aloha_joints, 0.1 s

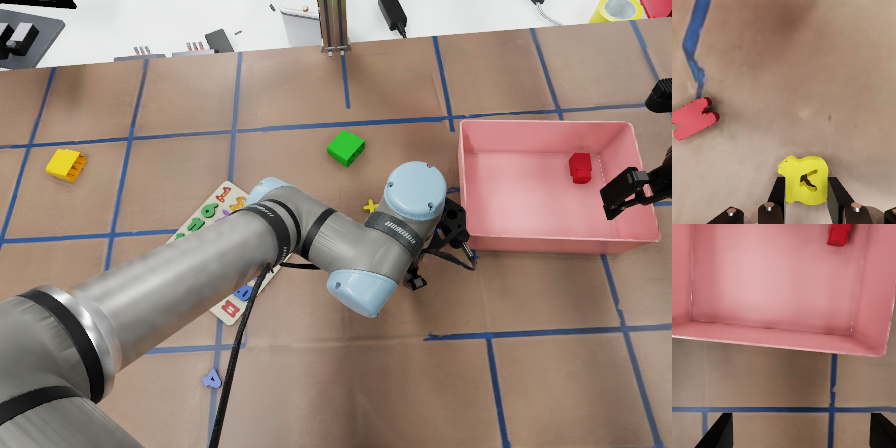R joints 67 -101 114 -104 -90 -23, 427 -410 251, 0 0 -100, 0 -100 0, 87. L joints -125 -124 -97 -49 90 34, 440 -101 17, 0 0 -100, -93 -36 0, 31. Camera 186 -21 808, 41 4 -91, -4 -100 -6
[-2.187, -2.169, -1.693, -0.848, 1.575, 0.587, 0.35, 1.173, -1.755, 1.985, -1.811, -1.574, -0.399, 1.00]

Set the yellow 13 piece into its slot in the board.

[-2.136, -2.087, -1.744, -0.875, 1.575, 0.584, 0.00, 1.173, -1.755, 1.985, -1.811, -1.574, -0.399, 1.00]
